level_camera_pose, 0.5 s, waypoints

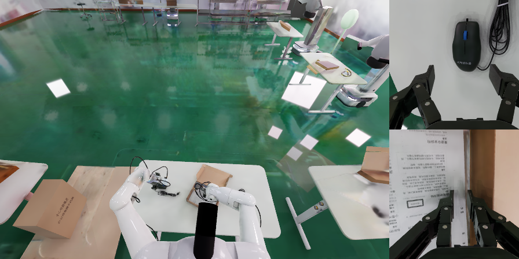R 105 1378 583, -4 91 41, 43 -35 83, 18. L -287 1300 613, 6 95 30, -17 31 -93, 75. Camera 1406, 1 73 68, 100 -1 0
R526845396496591541543465583018 L428825403506595530483531407075

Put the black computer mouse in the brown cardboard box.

R526845396496591540543465583000 L428825403506595530482531407076
